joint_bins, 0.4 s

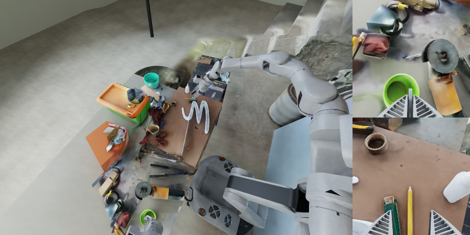R joints 17 -71 -93 -72 68 -33 24, 592 -462 45, 42 19 -89, 38 -92 -1, 50. L joints 78 77 -33 -102 -125 70 36, 429 423 174, 36 -16 -92, 9 -97 21, 4. Camera 338 315 1007, 25 -46 -85, -88 -47 0

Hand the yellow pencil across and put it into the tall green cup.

124 131 128 131 130 133 123 110 130 126 126 127 129 128 132 0
